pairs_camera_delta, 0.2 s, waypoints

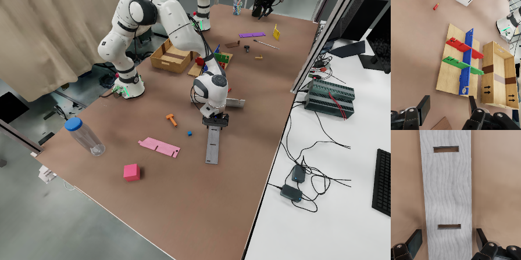R 114 -13 1055, 2 58 81, -99 -9 9, 80. L 437 -826 1268, -63 67 41, -78 -51 -37, 60. Camera 858, -2 -59 -81

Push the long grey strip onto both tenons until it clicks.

R: position x=-1 y=-1 z=+1 rotation rx=-0.3 ry=+0.0 rz=-0.2 grip=-1 | L: position x=+0 y=+0 z=+0 grip=-1
